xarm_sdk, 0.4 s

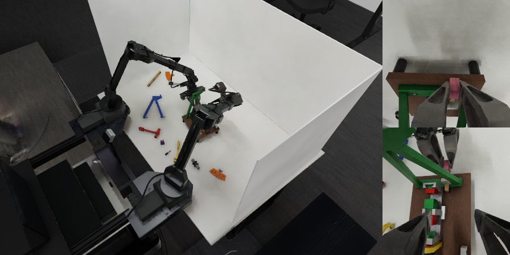R 421 -45 145, -18 63 -76, 95 -10 -31, 54. L 403 73 71, -8 -39 -92, 98 -18 -1, 11. Camera -222 -696 1231, 36 46 -81, 79 -61 0
right.set_servo_cartesian([421.3, -45.3, 144.5, -157.8, -35.3, 70.9])
right.set_gripper_position(685)
left.set_servo_cartesian([403.2, 73.4, 71.1, -179.1, 23.2, 80.0])
left.set_gripper_position(138)

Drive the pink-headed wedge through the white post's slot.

right.set_gripper_position(691)
left.set_servo_cartesian([403.1, 74.7, 70.2, -179.0, 23.1, 80.1])
left.set_gripper_position(296)
